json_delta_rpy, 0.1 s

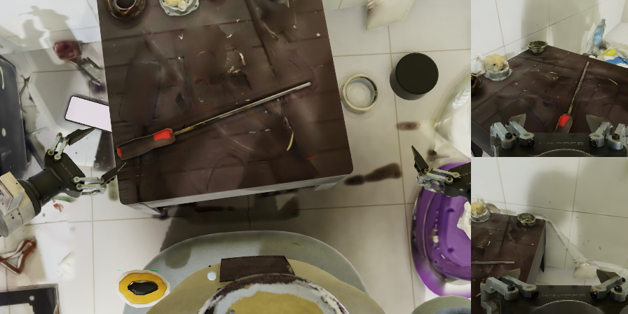R 299 -332 607, 78 20 -60, 26 -96 2, 103. L 332 240 499, 53 -67 -52, -78 -62 1, 85. Camera 121 20 1674, 15 -1 -99, -6 -100 0

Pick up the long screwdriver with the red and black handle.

{"left": {"position": {"x": 4.1, "y": -10.6, "z": -13.2}, "rotation": {"roll": -0.5, "pitch": -0.3, "yaw": -4.2}, "grip": 0.73}}
